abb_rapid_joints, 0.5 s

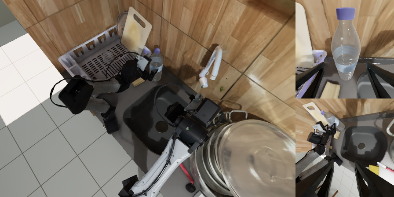R joints 26 95 116 -84 -34 6, 272 7 496, 9 67 -74, 50 -68 -54, 50. L joints 24 65 21 28 0 1, 326 376 322, 88 39 -28, 41 -91 -1, 98. Camera 76 -189 1110, 18 42 -89, 92 -39 0
T_ROB_R: MoveAbsJ [25.6,95.4,116.3,-84.1,-33.9,6.4], vmax, fine, tool0;
T_ROB_R: g_MoveTo 50.3;
T_ROB_L: MoveAbsJ [23.9,65.1,20.6,28.1,-0.2,0.6], vmax, fine, tool0;
T_ROB_L: g_MoveTo 97.7;

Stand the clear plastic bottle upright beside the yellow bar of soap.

T_ROB_R: g_MoveTo 50.4;
T_ROB_L: MoveAbsJ [23.9,57.6,22.5,14.1,0.0,0.3], vmax, fine, tool0;
T_ROB_L: g_MoveTo 97.8;
